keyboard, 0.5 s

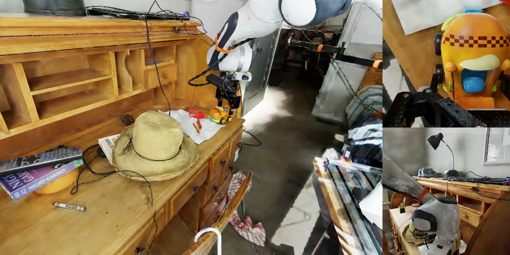R 190 395 913, -2 100 5, -54 -5 84, 76. Camera 439, 3 48 88, 100 -6 0

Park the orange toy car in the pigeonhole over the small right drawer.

> x44
